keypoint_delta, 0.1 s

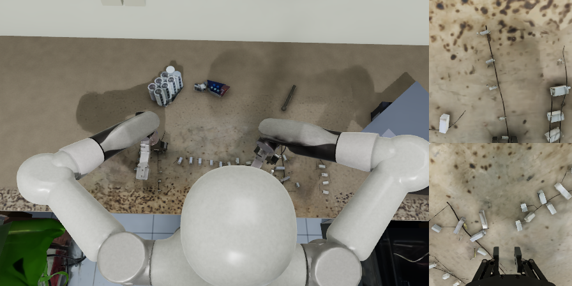R 192 1115 371, 7 100 5, -82 2 57, 23. L -212 1201 436, 5 100 3, -100 5 9, 21. Camera 1220, 1 93 36, 100 -1 0

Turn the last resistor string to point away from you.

R432515503500502507481501488 L499472499496499501505499500
